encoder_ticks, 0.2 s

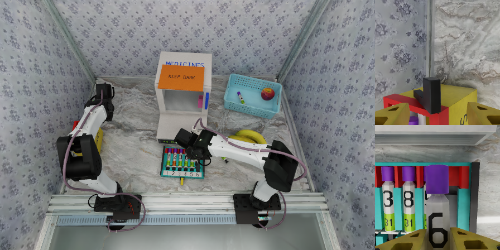R joints 61 93 68 -54 14 62, 194 -41 114, 30 4 -95, -4 -100 -5, 15. L joints 3 94 69 -36 -31 18, 383 426 155, 36 55 -75, 4 -81 -58, 42. Camera -161 -1 978, 50 0 -86, -1 -100 0
2738,3104,2822,1429,2203,2751,15,2085,3114,2834,1640,1698,2256,42

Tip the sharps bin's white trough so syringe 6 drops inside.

2746,3134,2747,1506,2240,2778,0,2086,3120,2837,1643,1667,2255,42
